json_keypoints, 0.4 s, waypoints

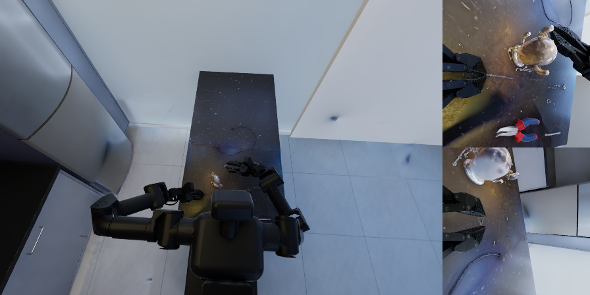R 463 11 56, 31 84 -44, 94 -35 0, 19. L 268 158 13, 25 -66 -71, -94 -35 0, 1. Camera -88 28 1307, 48 2 -88, 6 -100 1
{"right": {"points": [425.8, -90.3, 109.2, 444.8, 17.5, 56.2, 481.6, 3.9, 56.2]}, "left": {"points": [238.8, 237.4, 98.1, 258.8, 154.6, 13.0, 278.2, 161.9, 13.0]}}

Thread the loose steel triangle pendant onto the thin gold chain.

{"right": {"points": [425.8, -90.2, 109.3, 447.2, 16.7, 56.2, 479.4, 4.7, 56.3]}, "left": {"points": [237.6, 240.0, 105.0, 257.8, 158.2, 19.0, 276.5, 165.3, 19.0]}}
